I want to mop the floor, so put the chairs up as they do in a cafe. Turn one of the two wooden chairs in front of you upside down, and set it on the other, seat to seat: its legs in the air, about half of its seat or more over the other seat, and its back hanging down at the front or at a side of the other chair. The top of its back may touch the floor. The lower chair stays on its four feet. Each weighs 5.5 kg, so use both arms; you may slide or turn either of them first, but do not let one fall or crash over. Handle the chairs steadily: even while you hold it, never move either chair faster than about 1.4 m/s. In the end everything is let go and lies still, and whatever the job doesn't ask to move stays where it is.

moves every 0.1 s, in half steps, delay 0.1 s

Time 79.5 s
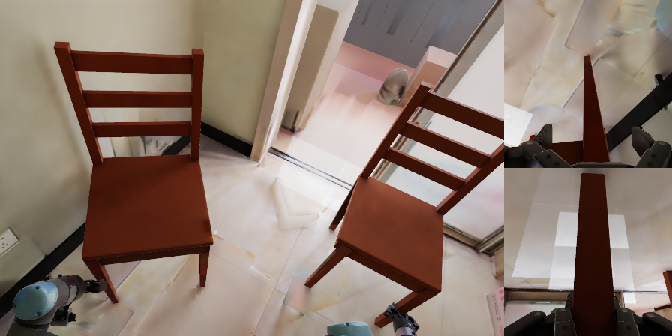C547 R713817360535553577409501541037 L409764344500588547400502495088

R525500511500494500490
R525500511500492500490
R525502511500492500490
R525500513500494502490
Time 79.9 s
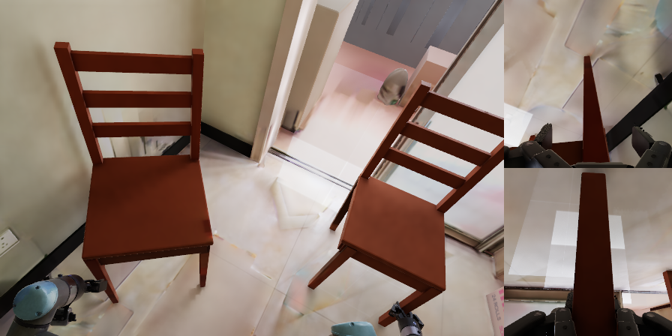C547 R718816361532553578407501538037 L409764344500588547400502495088

R525500513500494502490
R525500513500494502490
R525502513500492500490
R525502513500494500490
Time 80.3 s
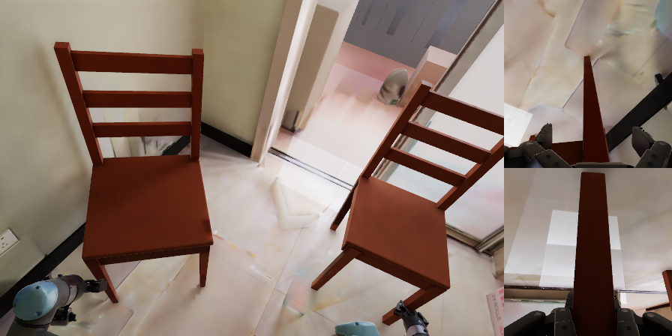C547 R722816363529553579406501534037 L409764344500588547400502495088

R524502515500494500490
R524502515500494502490
R524502515500492502490
R523502515500492502490
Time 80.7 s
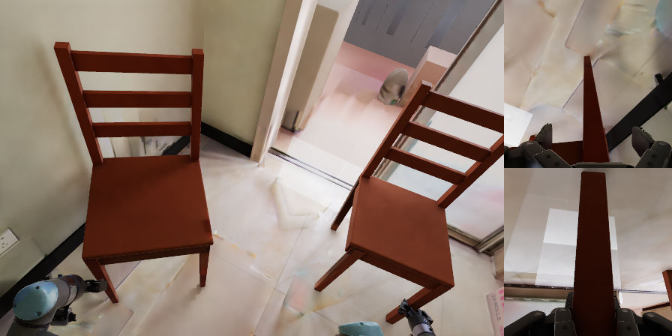C547 R725816364527553580405501532037 L409764344500588547400502495088

R534500522500490500490
R535498526500490502490
R545492529500488500490
R500500500500500500490
